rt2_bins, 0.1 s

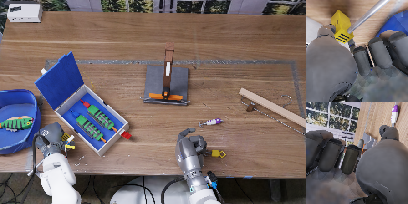R 391 -110 133, 72 -64 -29, -70 -62 -36, 44, tips -76 -134 228, -74 -189 229, -35 -148 128, -15 -150 123, 1 -156 118. L 415 358 49, 6 -7 -100, 67 74 -1, 32, tips -58 150 220, -58 191 221, -27 155 120, -5 155 118, 13 161 109. Camera 53 51 1195, 40 -1 -92, -1 -100 0

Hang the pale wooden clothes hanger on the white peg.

0 124 120 130 133 126 118 130 128 128 128 128 128 128 128 128 128 128 128 128 128 128 128 128 128 128 128 128 128 255 128 128 128 128 128 128 128 128 128 128 128 128 128 128 128
